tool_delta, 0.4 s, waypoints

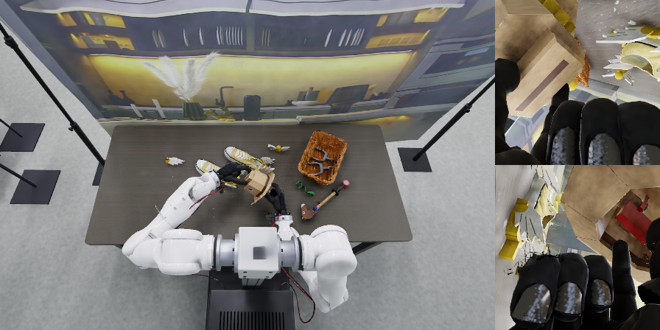R 100 1187 502, -78 -52 36, -33 -16 -93, 23, tips 4 -140 201, 6 -166 193, 2 -128 109, 15 -127 98, 24 -125 89. L 13 1150 535, 86 36 -35, 32 16 93, 41, tips -22 134 194, -13 180 191, -18 123 105, -6 123 92, 0 126 80. Camera 1347, 1 88 47, 100 -2 0

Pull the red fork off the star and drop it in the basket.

R499501520499500500492t502498499i500500500 L499501499500501500459t500500500i500500500
